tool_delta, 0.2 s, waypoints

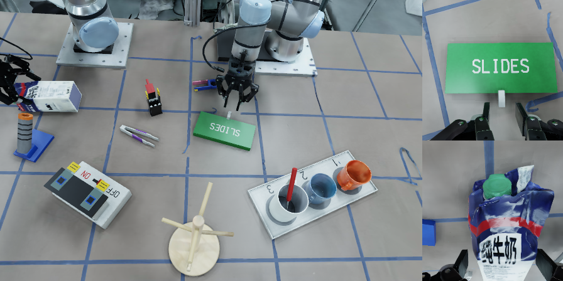R -497 708 570, 61 79 4, -1 -4 100, 88. L 125 706 555, -7 96 -27, -96 0 27, 37. Camera 772, 7 86 51, 100 -8 0

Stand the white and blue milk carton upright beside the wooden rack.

R500501508500500500500 L500500500500500500499
